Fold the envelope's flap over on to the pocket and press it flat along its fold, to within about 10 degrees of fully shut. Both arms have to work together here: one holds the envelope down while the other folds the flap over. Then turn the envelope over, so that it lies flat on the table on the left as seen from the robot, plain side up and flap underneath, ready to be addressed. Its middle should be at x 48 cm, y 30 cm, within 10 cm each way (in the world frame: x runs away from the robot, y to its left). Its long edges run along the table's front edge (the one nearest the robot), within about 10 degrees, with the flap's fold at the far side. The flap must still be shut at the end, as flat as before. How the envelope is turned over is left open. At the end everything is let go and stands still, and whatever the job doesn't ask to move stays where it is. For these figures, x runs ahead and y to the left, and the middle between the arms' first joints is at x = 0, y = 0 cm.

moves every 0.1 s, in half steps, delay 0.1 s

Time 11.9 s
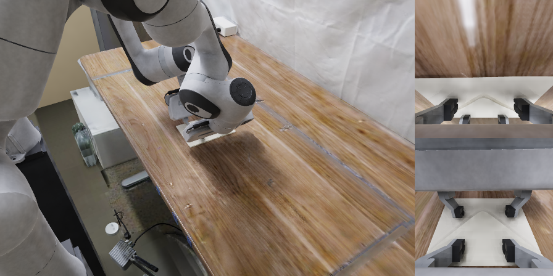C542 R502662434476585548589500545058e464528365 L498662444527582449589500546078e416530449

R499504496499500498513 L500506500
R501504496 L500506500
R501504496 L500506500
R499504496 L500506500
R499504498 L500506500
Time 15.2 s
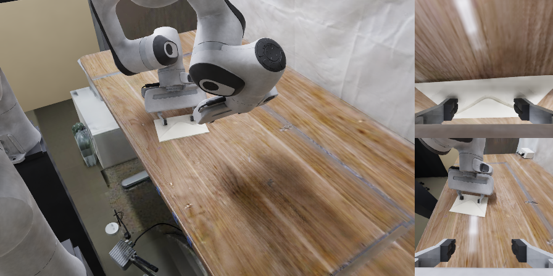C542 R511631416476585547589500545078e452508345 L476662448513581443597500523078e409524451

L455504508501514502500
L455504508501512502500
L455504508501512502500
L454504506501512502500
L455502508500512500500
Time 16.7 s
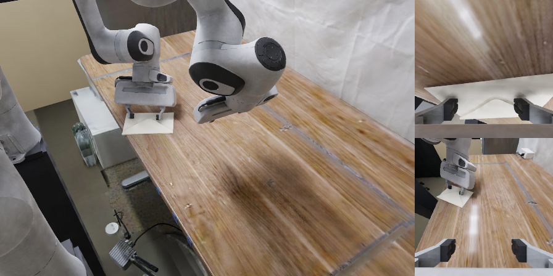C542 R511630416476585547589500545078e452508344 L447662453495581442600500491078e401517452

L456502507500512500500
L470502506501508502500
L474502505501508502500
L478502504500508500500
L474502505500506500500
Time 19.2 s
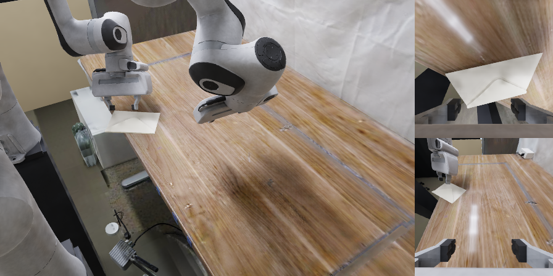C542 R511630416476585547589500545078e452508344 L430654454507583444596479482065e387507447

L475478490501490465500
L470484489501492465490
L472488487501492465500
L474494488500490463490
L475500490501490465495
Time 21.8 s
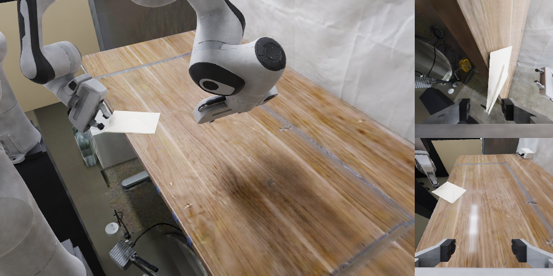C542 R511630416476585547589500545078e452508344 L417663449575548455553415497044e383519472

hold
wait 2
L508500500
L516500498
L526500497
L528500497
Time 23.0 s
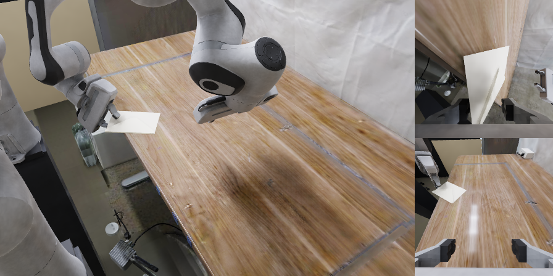C542 R511630416476585547589500545078e452508344 L425662448575548455553415497044e386519469

L500494500
L498482501500500500492
L496472499500500500492
L496460499500500500485
L498456499498502501492
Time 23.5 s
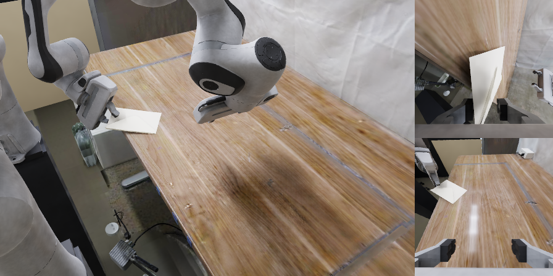C542 R511630416476585547589500545078e452508344 L425658448575548455553415497030e384515465

L501456498498502501479
L506460500
L510462497500500500484
L514462496501500502495
L516462500
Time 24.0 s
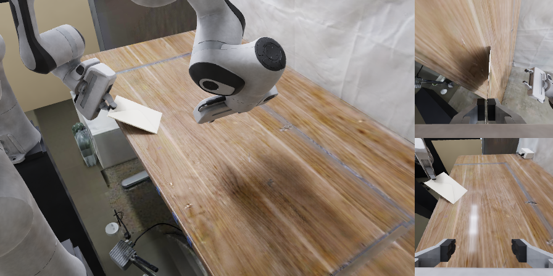C542 R511630416476585547589500545078e452508344 L427648448575548455553415498003e378507454

L518464504
L517470508
L512472507
L505486505
L500496500
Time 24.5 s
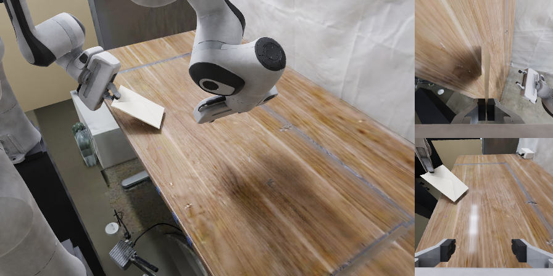C542 R511630416476585547589500545078e452508344 L431639449575548455553415498002e374502443

L498504499
hold
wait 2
L504494509503504497498
L511484518505504497498
L526462543499498502498
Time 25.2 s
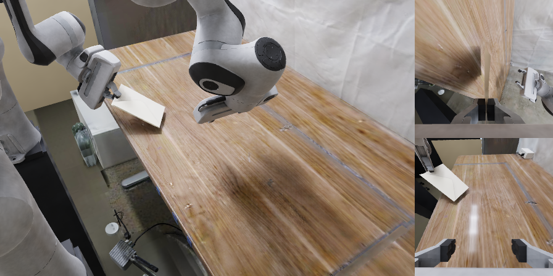C542 R511630416476585547589500545078e452508344 L432639450575548455552415495002e373501442

L534446557492494508498
L534448566489492511498
L527460561484490510498
L518472551484490510498
L519472555486490510498
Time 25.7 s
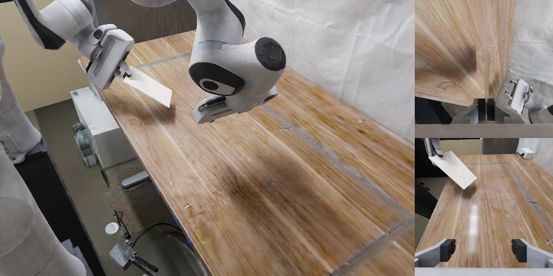C542 R511630416476585547589500545078e452508344 L440628464574550455558419507002e369499438

L520472561486490510498
L518474559486490510498
L516478562486492508498
L516480562486492508498
L516480562487492507498
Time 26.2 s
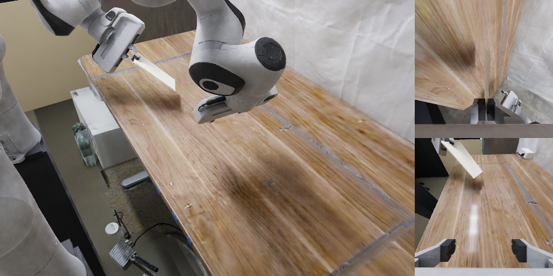C542 R511630416476585547589500545078e452508344 L444622479574551456564426522002e369500441

L515482564488492509498
L513484565488490509498
L511486565487492507498
L511488565487492507498
L512490567487492507498
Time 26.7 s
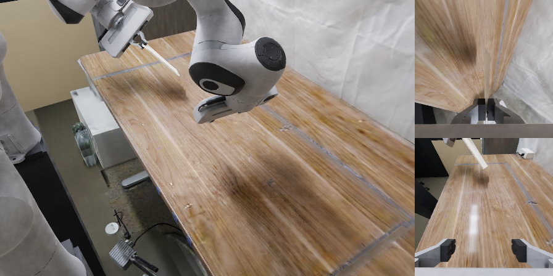C542 R511630416476585547589500545078e452508344 L448618496574552457566434535002e371502447

L511488565489492507498
L503494536459474523498
L500498508430452541498
L498498494421446546498
L501496498421444546498
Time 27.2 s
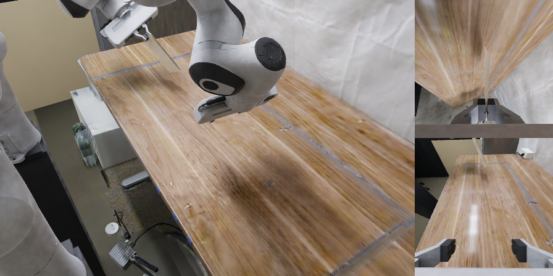C542 R511630416476585547589500545078e452508344 L449617506574552457563469571002e373505453

L500496500421444546498
L500496500421444546498
L500496500423446545498
L500496500453466527498
L500496500453466527498
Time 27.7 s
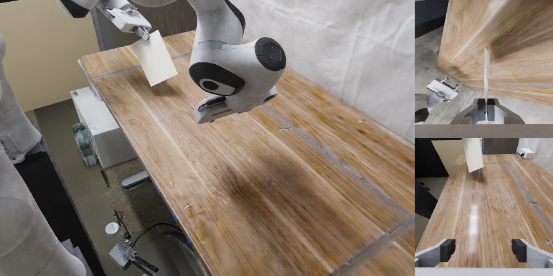C542 R511630416476585547589500545078e452508344 L449617506574552457519545587002e373505453

L498516501453468527498
L497534503466478519498
L498548507475484515498
L498548509477482514498
L500542508477482514498
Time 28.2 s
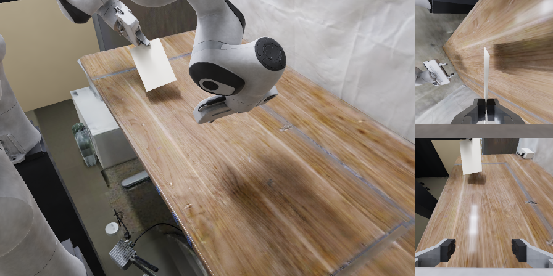C542 R511630416476585547589500545078e452508344 L449624506574552457490572569002e376507457

L498542507475480515498
L498546509474482513498
L498546509476484512498
L500550508487490507498
L498550509
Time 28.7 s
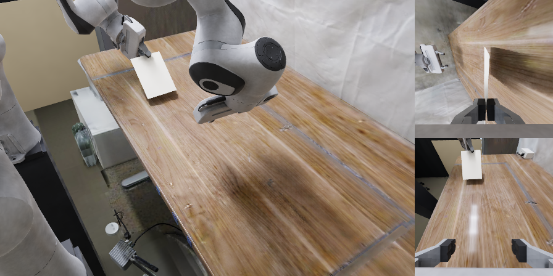C542 R511630416476585547589500545078e452508344 L448636508574552457471582550002e380513464

L498538507
L499524504
L500508506499500498509
L499506504500500500514
L499506504500500500513
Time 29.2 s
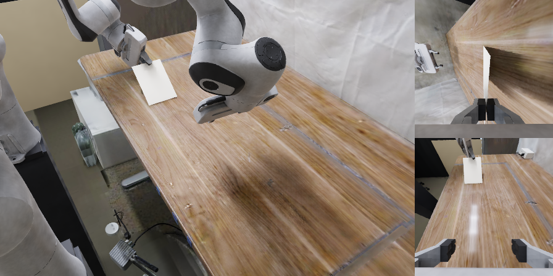C542 R511630416476585547589500545078e452508344 L447643509574552457470582549003e383517469

L499504502500502500509
L499502498495510505517
L499504496492518510517
L500504500493520512529
L500504500493520512516
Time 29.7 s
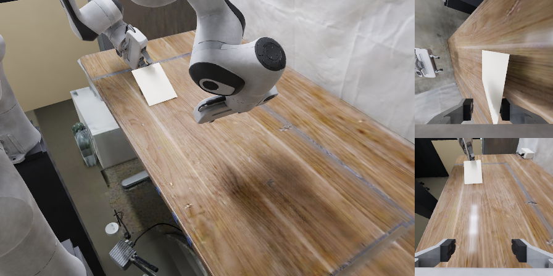C542 R511630416476585547589500545078e452508344 L447644508567554450471582549037e384519470

L497506495493520514529
L499506496495520514517
L499514496503518520520
L499524496509518525507
L499532496515516527506
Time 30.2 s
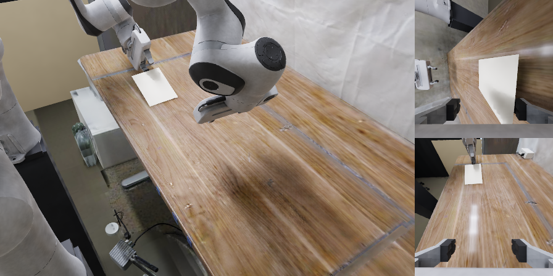C542 R511630416476585547589500545078e452508344 L447647507549562439468578553074e388522471

L500532500514512523500
L495522503510508516500
L497516503516502512500
L497514503525500516500
L499514496532500520500
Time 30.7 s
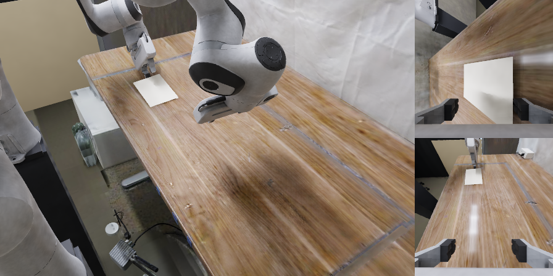C542 R511630416476585547589500545078e452508344 L446654507533577445461564566077e393522468

L500510492530500521500
L494510502532498518500
L490512503532500518500
L494512502530500519500
L498510501528500520500
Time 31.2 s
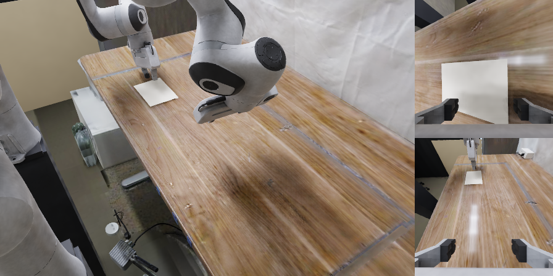C542 R511630416476585547589500545078e452508344 L446658507518594470452535580077e398519460

L497504503515500510500
L494500502505498503500
L493498504
L497498503
L501498498
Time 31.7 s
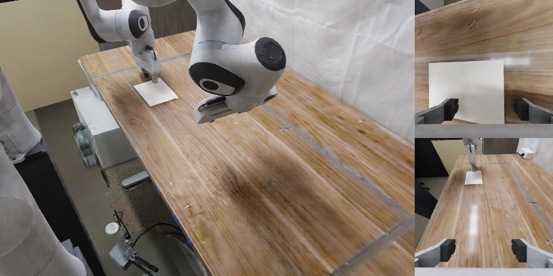C542 R511630416476585547589500545078e452508344 L445659508512597479450524583077e400519457

hold
hold
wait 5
L496486507
L491472515
L484448525
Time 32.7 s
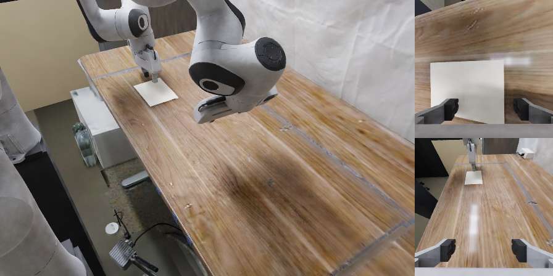C542 R511630416476585547589500545078e452508344 L445657509513597479450525583077e399518456

L480434528
L480428528
L484428525
L485432521
L487434520
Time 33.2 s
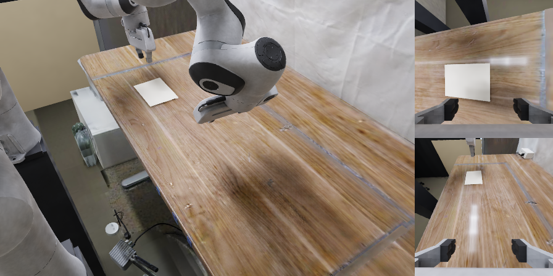C542 R511630416476585547589500545078e452508344 L441640516514597479450525583077e390511452

L490452515
L494470510
L499492502
hold
hold
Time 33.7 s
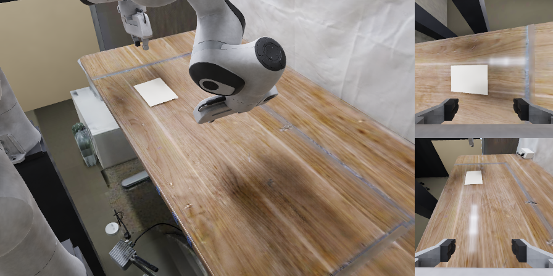C542 R511630416476585547589500545078e452508344 L439631518513597479450525583077e385507450

hold
hold
hold
hold
hold
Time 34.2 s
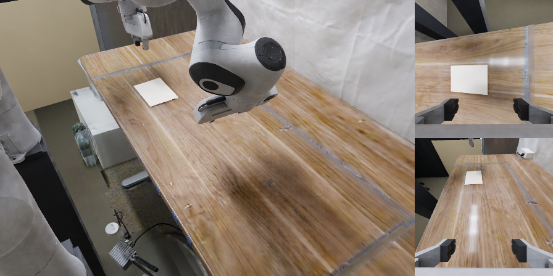C542 R511630416476585547589500545078e452508344 L439631518513597479450525583077e385507449

hold
hold
hold
hold
hold
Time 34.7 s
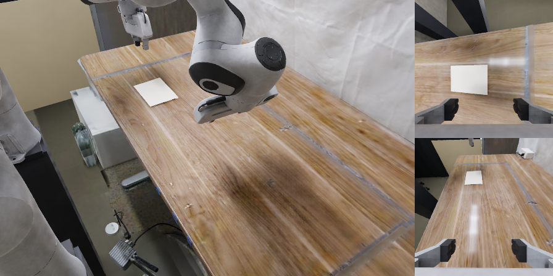C542 R511630416476585547589500545078e452508344 L439631518513597479450525583077e385507449

hold
hold
hold
hold
hold
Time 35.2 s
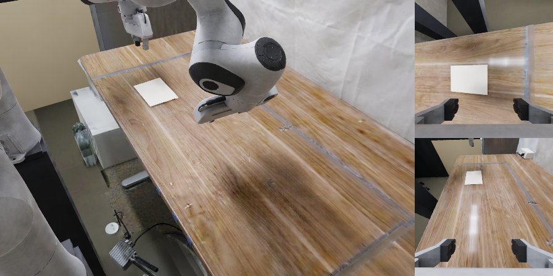C542 R511630416476585547589500545078e452508344 L439631518513597479450525583077e385507449

done
